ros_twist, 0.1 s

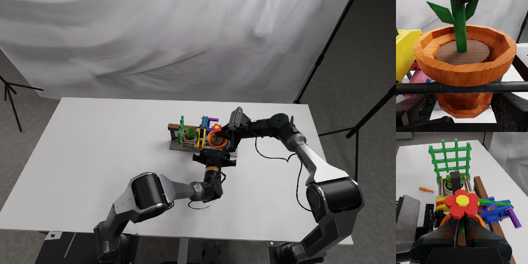R 368 -38 242, 21 82 -54, 97 -23 2, 9. L 365 -34 135, 95 -8 -31, -9 -100 -1, 69. Camera -98 10 910, 57 4 -82, 6 -100 0

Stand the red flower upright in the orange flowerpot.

right_twist: {linear: {x: 0.000, y: 0.000, z: 0.000}, angular: {x: 0.00, y: 0.00, z: 0.00}}
right_gripper: {position: 0.000}
left_twist: {linear: {x: -0.001, y: 0.003, z: 0.000}, angular: {x: 0.00, y: 0.00, z: 0.00}}
left_gripper: {position: 0.056}
